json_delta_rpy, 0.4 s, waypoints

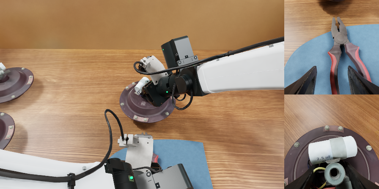R 415 -2 87, 47 52 -72, 75 -66 1, 39. L 189 19 51, 66 0 -75, -3 -100 -3, 46. Camera 1 -1 531, 67 3 -74, 3 -100 -1

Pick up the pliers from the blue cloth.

{"right": {"position": {"x": 0.0, "y": -0.1, "z": 0.0}, "rotation": {"roll": 0.0, "pitch": 0.0, "yaw": 0.1}, "grip": 0.33}, "left": {"position": {"x": 0.8, "y": 0.3, "z": -28.3}, "rotation": {"roll": -0.7, "pitch": -0.5, "yaw": 0.0}, "grip": 0.51}}
